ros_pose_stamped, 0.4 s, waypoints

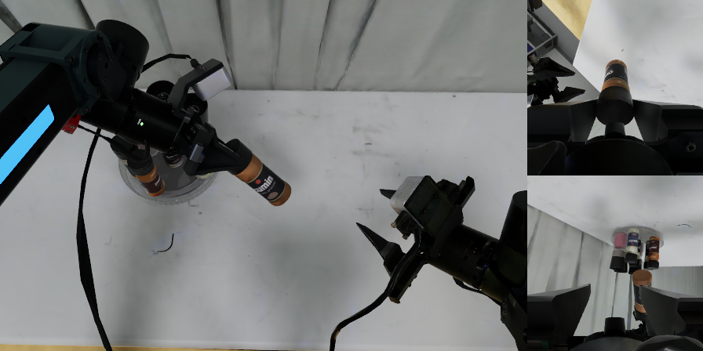R 339 -139 227, 58 66 -48, -78 61 -11, 55. L 397 52 259, -6 -80 -59, 68 40 -61, 40. Camera 149 1 719, 44 2 -90, 3 -100 -1
right_pose: {position: {x: 0.3386, y: -0.1386, z: 0.2267}, orientation: {x: -0.403, y: 0.759, z: 0.180, w: 0.479}}
right_gripper: {position: 0.0551}
left_pose: {position: {x: 0.3968, y: 0.0517, z: 0.2589}, orientation: {x: 0.343, y: 0.824, z: -0.429, w: 0.139}}
left_gripper: {position: 0.0402}

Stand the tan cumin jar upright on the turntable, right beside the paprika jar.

right_pose: {position: {x: 0.3210, y: -0.1956, z: 0.2312}, orientation: {x: -0.383, y: 0.817, z: 0.159, w: 0.401}}
right_gripper: {position: 0.0556}
left_pose: {position: {x: 0.3770, y: 0.0818, z: 0.2593}, orientation: {x: 0.383, y: 0.833, z: -0.377, w: 0.134}}
left_gripper: {position: 0.0188}
